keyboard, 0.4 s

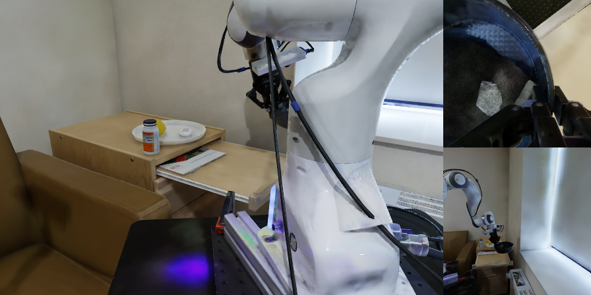R 152 235 939, 26 96 9, -92 28 -26, 10. Camera 412, 0 34 94, 100 0 0

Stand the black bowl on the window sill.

> d41 r2 w24 e2 x10
